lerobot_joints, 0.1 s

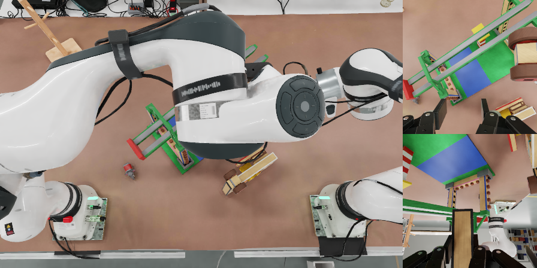R joints 17 -39 12 -161 81 119 66, 270 -165 336, -9 86 -50, -99 -12 -3, 32. L joints -74 12 -13 -76 26 80 -91, 170 -36 478, 38 14 -91, 15 -98 -9, 51. Camera -87 15 1036, 35 1 -94, -1 -100 -1
{"right_j1.pos": 17.0, "right_j2.pos": -38.9, "right_j3.pos": 12.5, "right_j4.pos": -160.6, "right_j5.pos": 80.9, "right_j6.pos": 119.4, "right_j7.pos": 65.8, "right_grip.pos": 36, "left_j1.pos": -73.9, "left_j2.pos": 12.3, "left_j3.pos": -13.2, "left_j4.pos": -75.8, "left_j5.pos": 26.4, "left_j6.pos": 79.8, "left_j7.pos": -90.9, "left_grip.pos": 58}

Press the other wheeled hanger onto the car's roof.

{"right_j1.pos": 14.8, "right_j2.pos": -36.4, "right_j3.pos": 6.3, "right_j4.pos": -159.9, "right_j5.pos": 74.3, "right_j6.pos": 111.0, "right_j7.pos": 61.4, "right_grip.pos": 0, "left_j1.pos": -73.2, "left_j2.pos": 16.0, "left_j3.pos": -13.6, "left_j4.pos": -74.5, "left_j5.pos": 25.1, "left_j6.pos": 83.5, "left_j7.pos": -84.6, "left_grip.pos": 59}
